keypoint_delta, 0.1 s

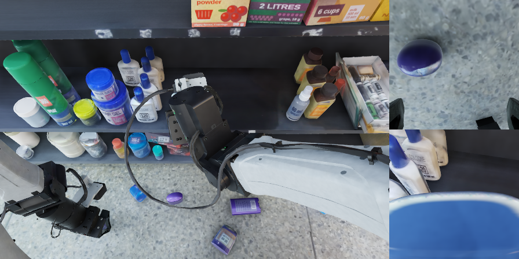R -17 442 329, -24 52 82, 96 2 27, 58. L -278 704 130, 17 99 -3, 96 -17 -20, 86. Camera 554, 0 85 53, 100 0 0

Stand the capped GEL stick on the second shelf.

R492510538559497523482494494 L489537512466517514470487500
